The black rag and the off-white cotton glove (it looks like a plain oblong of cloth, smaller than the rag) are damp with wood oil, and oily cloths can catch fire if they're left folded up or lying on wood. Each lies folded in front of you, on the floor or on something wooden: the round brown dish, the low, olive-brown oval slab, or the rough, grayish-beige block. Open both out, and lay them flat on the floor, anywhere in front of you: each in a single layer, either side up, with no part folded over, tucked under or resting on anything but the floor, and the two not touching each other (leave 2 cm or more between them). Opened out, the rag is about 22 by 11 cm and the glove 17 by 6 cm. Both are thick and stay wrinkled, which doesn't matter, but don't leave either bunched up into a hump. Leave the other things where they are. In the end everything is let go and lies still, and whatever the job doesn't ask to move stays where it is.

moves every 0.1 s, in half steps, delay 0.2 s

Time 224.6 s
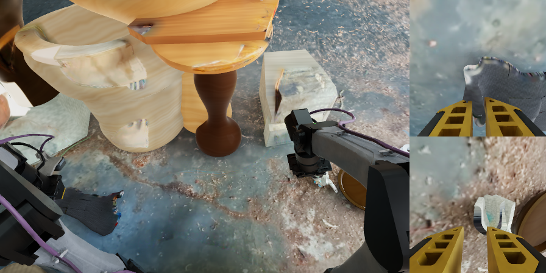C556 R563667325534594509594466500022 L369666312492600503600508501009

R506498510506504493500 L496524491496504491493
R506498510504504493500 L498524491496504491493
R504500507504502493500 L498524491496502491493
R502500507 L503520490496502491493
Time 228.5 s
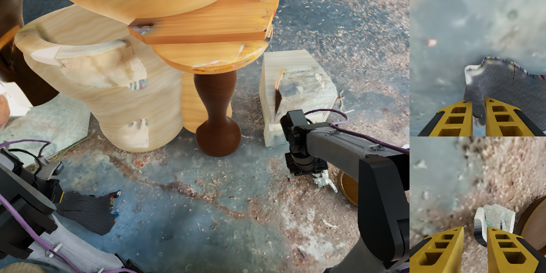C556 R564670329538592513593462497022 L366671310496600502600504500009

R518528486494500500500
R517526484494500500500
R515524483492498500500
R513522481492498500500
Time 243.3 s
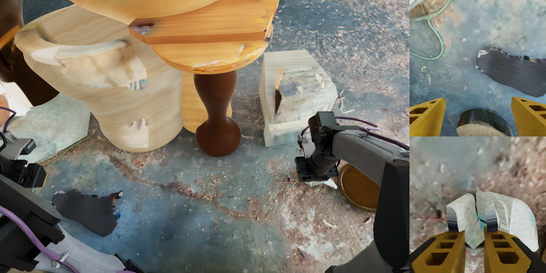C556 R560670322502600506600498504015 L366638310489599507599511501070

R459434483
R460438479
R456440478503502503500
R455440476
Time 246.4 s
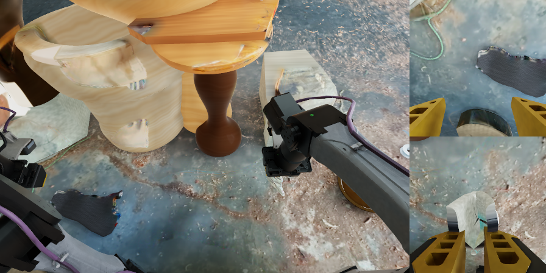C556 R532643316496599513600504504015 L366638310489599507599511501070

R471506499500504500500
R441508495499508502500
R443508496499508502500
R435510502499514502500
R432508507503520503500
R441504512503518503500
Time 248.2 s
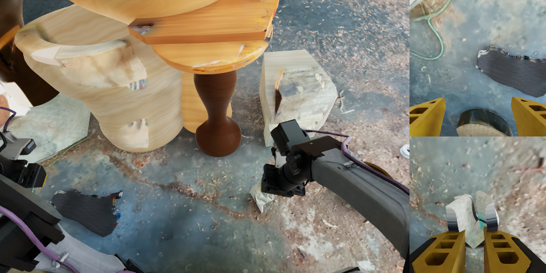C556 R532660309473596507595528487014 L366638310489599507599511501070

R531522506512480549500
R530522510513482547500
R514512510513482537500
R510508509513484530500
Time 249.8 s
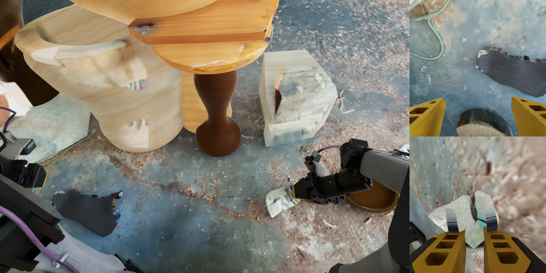C556 R550671309439579507579561495014 L366638310489599507599511501070

R505496505501498504500
R505496505
R505496505
R505496505
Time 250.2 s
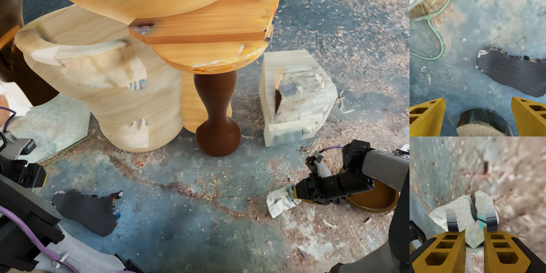C556 R550671308439579507579561496014 L366638310489599507599511501070

R502496507
R501496504
R499496504
R497496503
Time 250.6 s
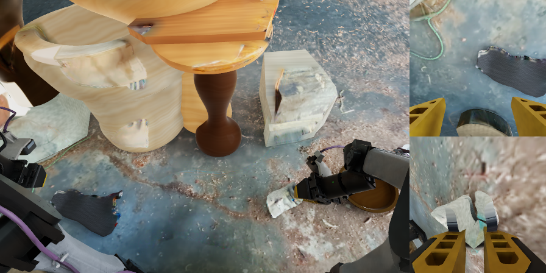C556 R551671309438579506578562496014 L366638310489599507599511501070

R497498503
R497498503
R497498503
R497498503
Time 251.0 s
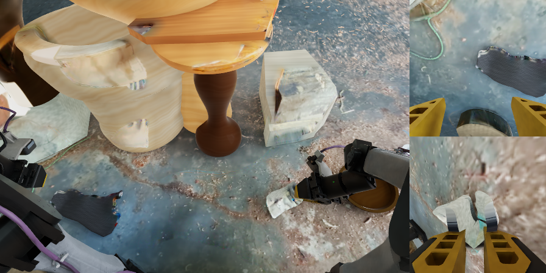C556 R551671309438578506578562496014 L366638310489599507599511501070

R497498503
hold
hold
hold
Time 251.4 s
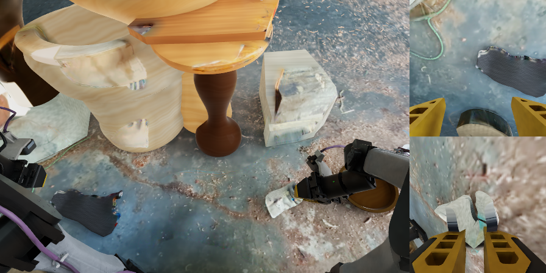C556 R551670309438578506578563496014 L366638310489599507599511501070

hold
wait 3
R500500500500500500521
R500500500500500500521
R500500500500500500512
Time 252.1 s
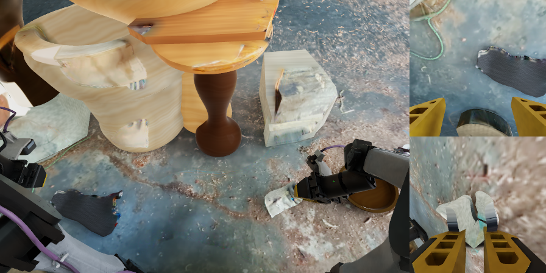C556 R551670309437578506578563496022 L366638310489599507599511501070

hold
hold
hold
R514496502
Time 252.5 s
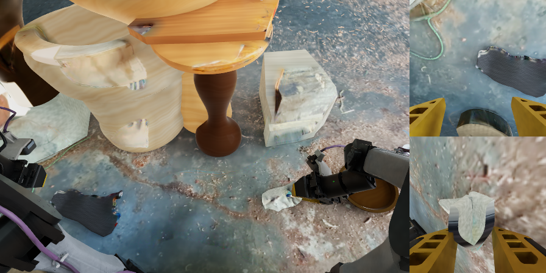C556 R551670309437578506578563496034 L366638310489599507599511501070

R531490502
R535482501500494494500
R529476491499486487500
R515472481496474476500
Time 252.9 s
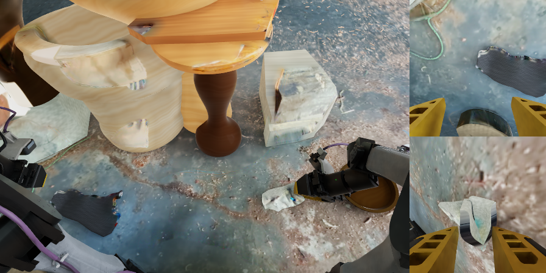C556 R555669312438578509578563496034 L366638310489599507599511501070

R510472476493468465500
R505468474493462455500
R503460474496460451500
R503460474497464448500
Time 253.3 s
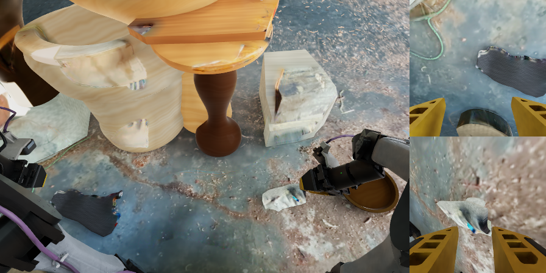C556 R556666313446584502584554506034 L366638310489599507599511501070

R505462474498470444500
R498470475498482444500
R499474479500492444500
R502478484501502451500
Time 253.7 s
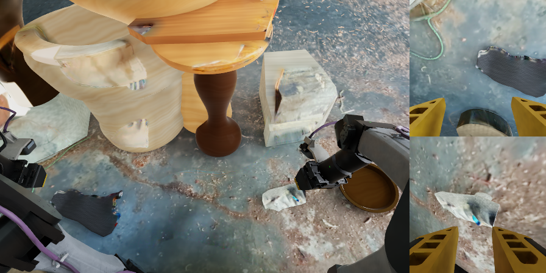C556 R553661312466594496591534523034 L366638310489599507599511501070

R508484486501506455500
R511486488500508459500
R511486490504508462500
R508484492505508464500
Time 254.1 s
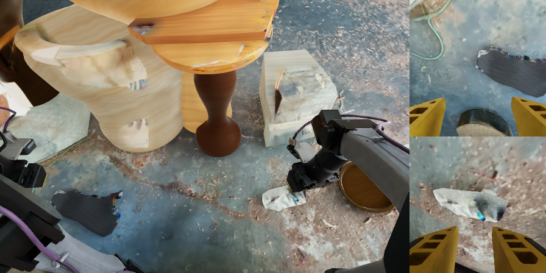C556 R549659311483598495595518526034 L366638310489599507599511501070

R508480494507506465500
R514482495506506470500
R519482497506506477500
R523482498506506483500
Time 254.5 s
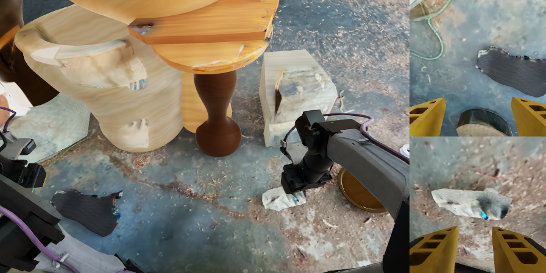C556 R547659310493600495596508526034 L366638310489599507599511501070

R521482497506504485500
R519482497505504487500
R517482498505504487500
R515484498505502489500
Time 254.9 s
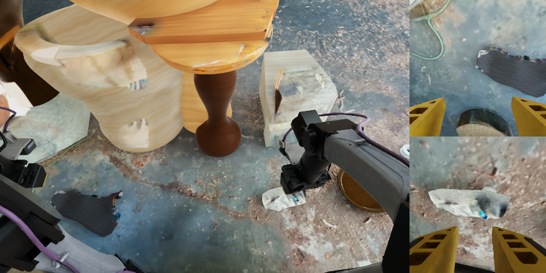C556 R548659310496600495597505524034 L366638310489599507599511501070

R511490499504500493500
R504496499
hold
hold
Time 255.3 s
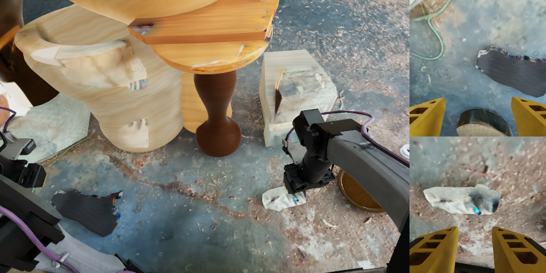C556 R549657310500600498597500523034 L366638310489599507599511501070

hold
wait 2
R499514504500508492500
R500526506502514486500
R502534509503516482500
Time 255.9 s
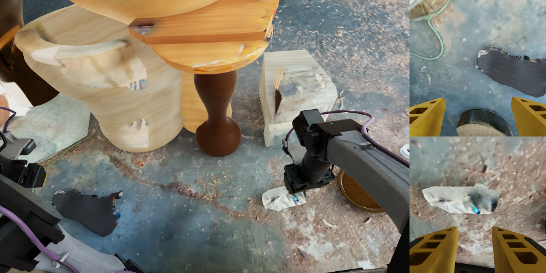C556 R549657310502600498597499523034 L366638310489599507599511501070

R504534507502514486500
R507540506499514487500
R507542506499514487500
R507544506499514487500
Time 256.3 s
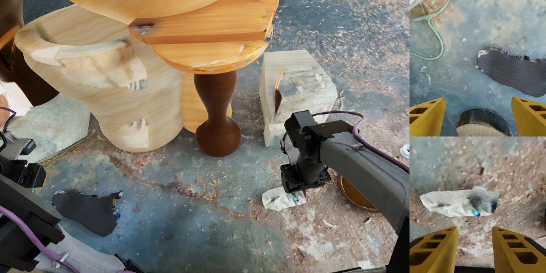C556 R549658310508600500598492517034 L366638310489599507599511501070

R507544506500514485500
R507544506500514485500
R507542506499512487500
R507536504499510489500
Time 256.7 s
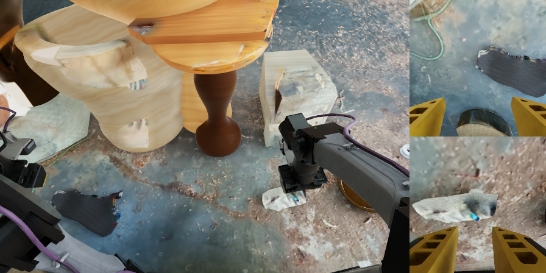C556 R549661311514599500598486511034 L366638310489599507599511501070

R508530502498506493500
R506528500497504495500
R504526499
R504526499
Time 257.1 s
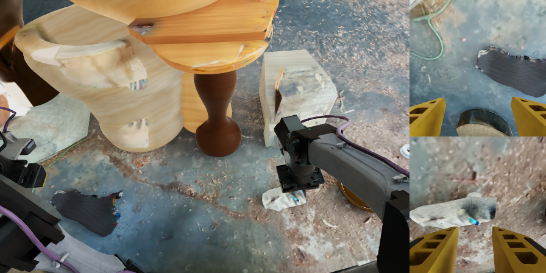C556 R549662312516599500598484508034 L366638310489599507599511501070

R505526497
R505522497
R502514499
R501504502
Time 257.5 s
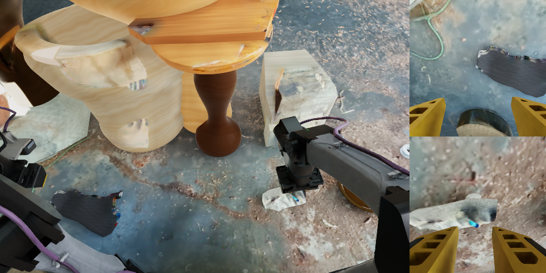C556 R550665311517598498598483508034 L366638310489599507599511501070

hold
hold
hold
hold
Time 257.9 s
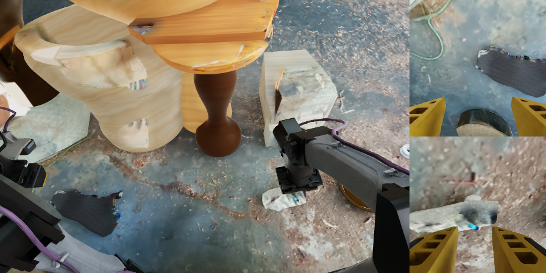C556 R550665312518598499598482507034 L366638310489599507599511501070

R501506498
R502512501500502500500
R502514501
R501516502
R503516505500504500500
R503514505
R503514505502506501500
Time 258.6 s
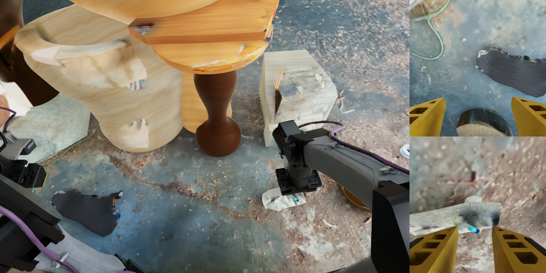C556 R550668312518598498598482507034 L366638310489599507599511501070

R503514505
R503512505
R503512505
R503510503
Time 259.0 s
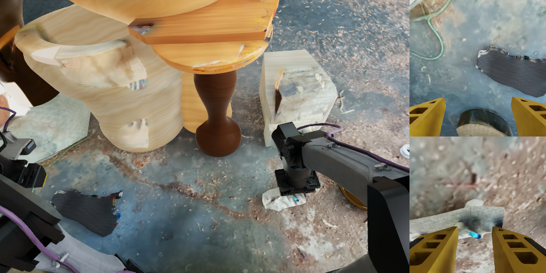C556 R550670312518598498598482506034 L366638310489599507599511501070

R501508502
R501508502
R501508502
R504510501
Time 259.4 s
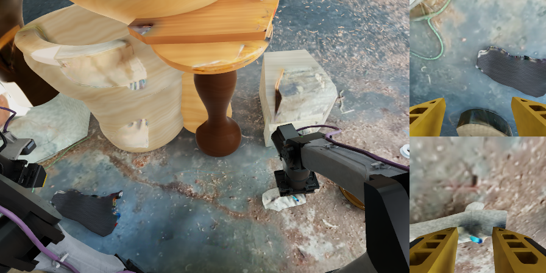C556 R550671312518598498598482505034 L366638310489599507599511501070

R504510501
R502510501
R502510501
R502508501
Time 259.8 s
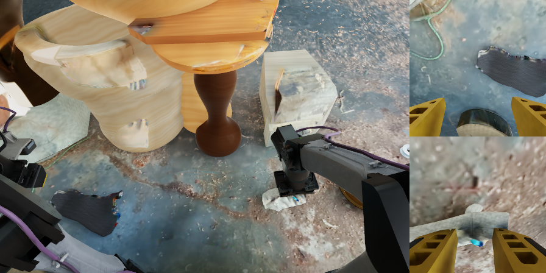C556 R550673312518598499598482505034 L366638310489599507599511501070

R502506501
R502504501
R502504501
hold
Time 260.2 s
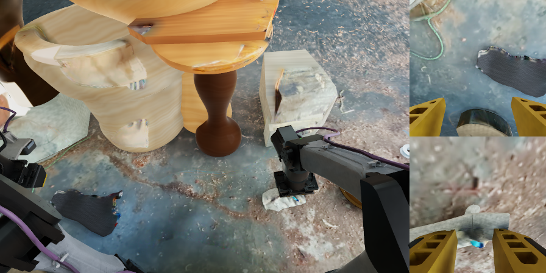C556 R550673312518598499598482505034 L366638310489599507599511501070

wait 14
R500500500498500499466
R500500500498500499466
R494500498499500502487
R492500498499498504492
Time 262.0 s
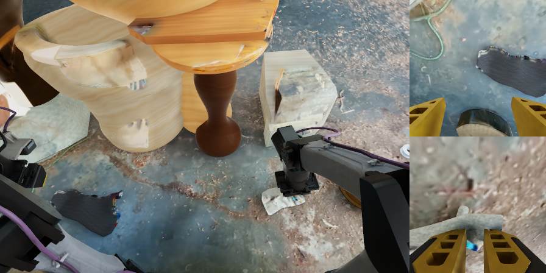C556 R551673313520598499598480504009 L366638310489599507599511501070

R492500498497498503492
R492500498497498503492
R490500497
R492502498
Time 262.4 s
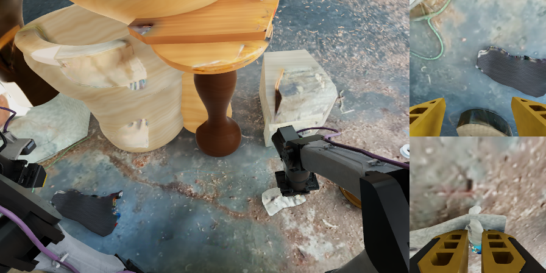C556 R551673313520598499598480504009 L366638310489599507599511501070

R492500498
R490500497
R490500497
R492500498
R492500498
R492500498
R492488498498498516492
R492476498497498528492
R497464497496496538492
R499454498497494545492
R507450496498490547492
R512446495501488552492
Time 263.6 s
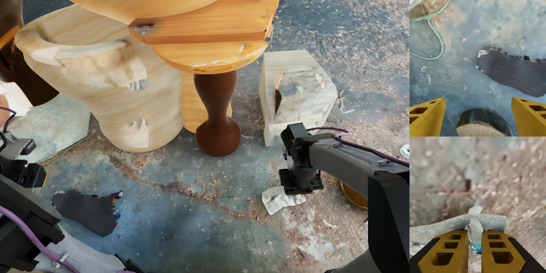C556 R552672313505600497600495500009 L366638310489599507599511501070

R513448497503486552492
R513452499506486555492
R510460503509484554492
R508472502507484553492
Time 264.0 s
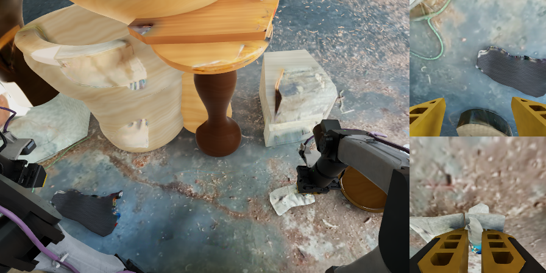C556 R559670312483599496599516497009 L366638310489599507599511501070

R494480500504482540492
R489482501505482534492
R491480502506484531492
R495480505505488528492
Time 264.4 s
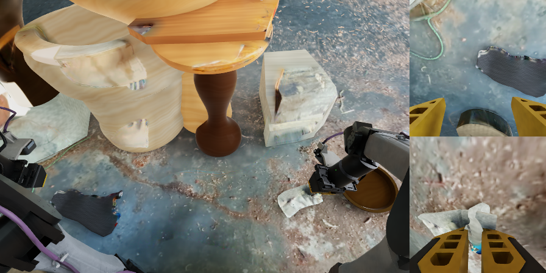C556 R564670312466594496594534499009 L366638310489599507599511501070

R495480503504490524492
R495482505506490518492
R497484503504492516492
R501488504504492518492
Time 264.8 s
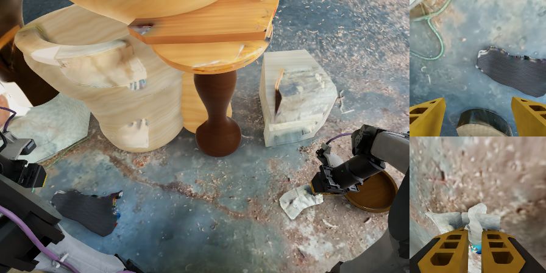C556 R565671312458590496591542501009 L366638310489599507599511501070

R505492505504494518492
R505492505503494513492
R503492505504492507492
R501492504503492503492
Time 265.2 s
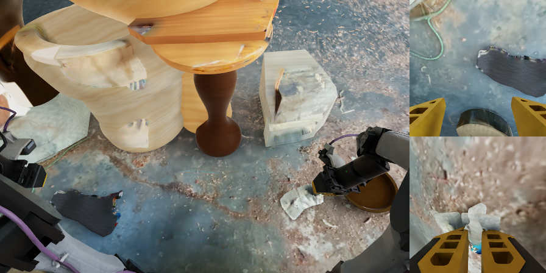C556 R565671312450587496587550501009 L366638310489599507599511501070

R501492504504492501492
R501492504504494501492
R501494504504494501492
R501494504
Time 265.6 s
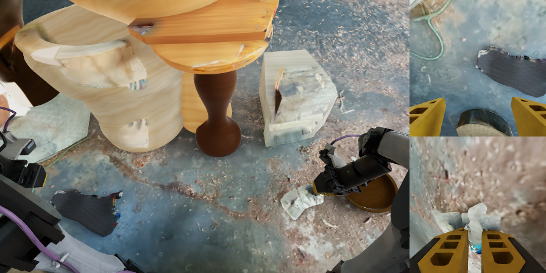C556 R565671312450586496586550502009 L366638310489599507599511501070

R501494504
R501494504
R501494504
R499496502
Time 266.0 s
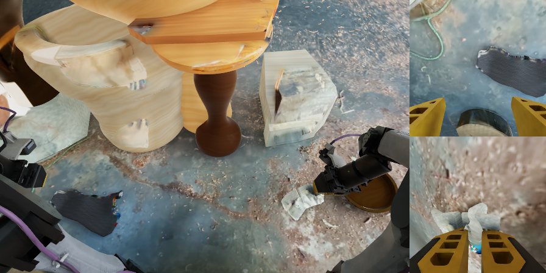C556 R566670312449586496586551504009 L366638310489599507599511501070

hold
hold
hold
hold
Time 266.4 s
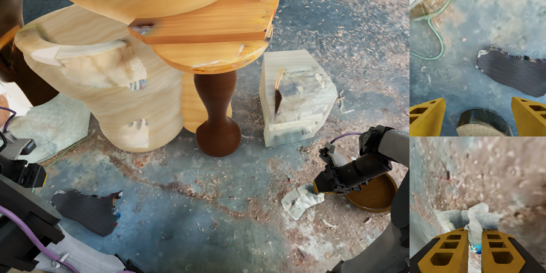C556 R566670312450586496586550505009 L366638310489599507599511501070

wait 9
R494480498501502490492
R490462499506502479492
R488444497508504469492
R483436495510502463492
R486440492508504463492
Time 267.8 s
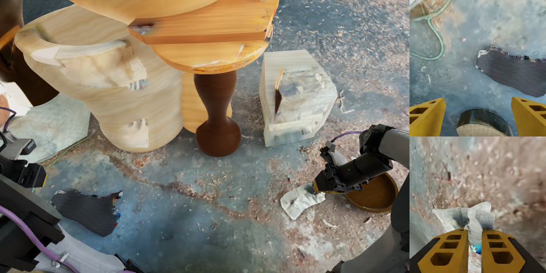C556 R565666313455590499589545505009 L366638310489599507599511501070

R487446486505506464492
R490446483504508468492
R492442483505508472492
R493438486507508475492
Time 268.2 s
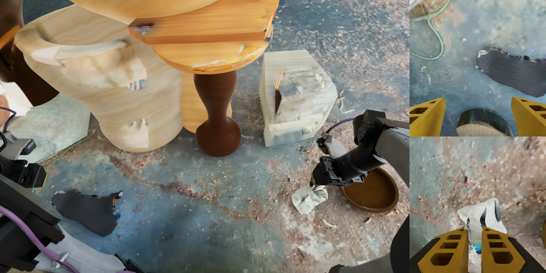C556 R562655313471595506595529508009 L366638310489599507599511501070

R496432491508508475492
R496424499513508474492
R496420501515508475492
R496420501515506475492
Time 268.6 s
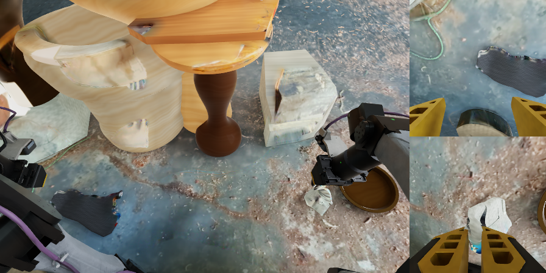C556 R560647311480598509598519507009 L366638310489599507599511501070

R496420499515508475492
R502442501511506480492
R506464502510506486492
R510482503507506489492
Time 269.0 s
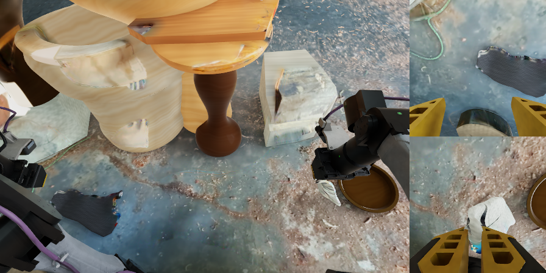C556 R557637311487598515599512507009 L366638310489599507599511501070

R509486506506504491492
R506486510508502492492
R506486510508502492492
R503486511508500494492
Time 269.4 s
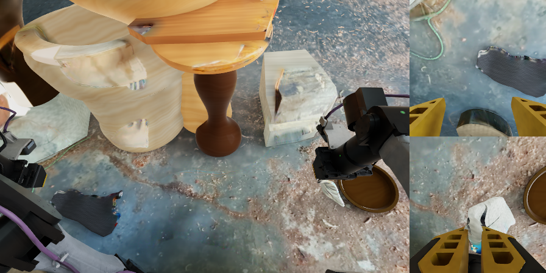C556 R558635310490598514599510505009 L366638310489599507599511501070

R503486511509500496492
R504490509507500498492
R500496506
R501498504
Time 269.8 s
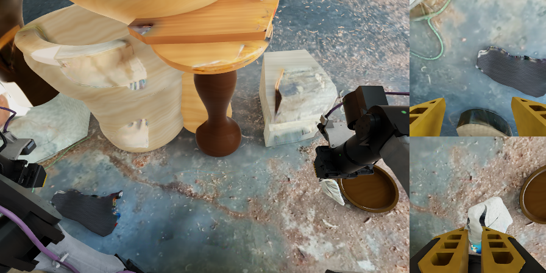C556 R558634310493598517600507505009 L366638310489599507599511501070

hold
hold
hold
hold
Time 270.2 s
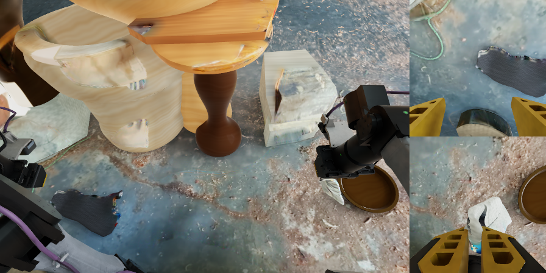C556 R558633311493598517600506504009 L366638310489599507599511501070

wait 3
R477516500498500499492
R454532501495500497492
R436546498493500494492
R434560493489504493492
R439564495488510491492
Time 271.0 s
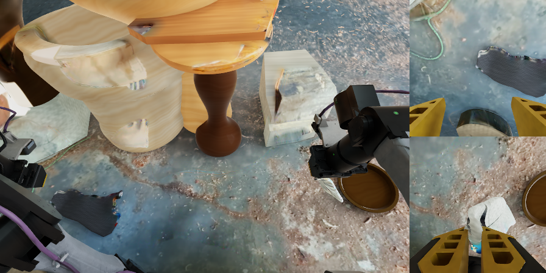C556 R551635311493598517599505509009 L366638310489599507599511501070

R443566497486512490492
R440568499487514488492
R441570497487514488492
R439572495487512486492
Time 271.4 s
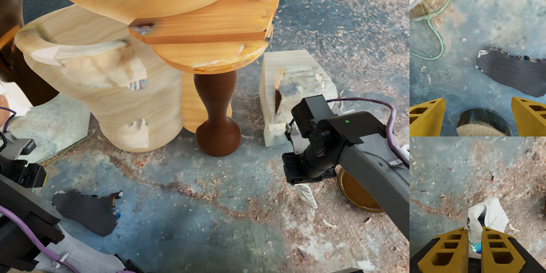C556 R540642310496599512600503509009 L366638310489599507599511501070

R443572496487512486492
R446574494489512485492
R446574492489512485492
R448572493492512483492
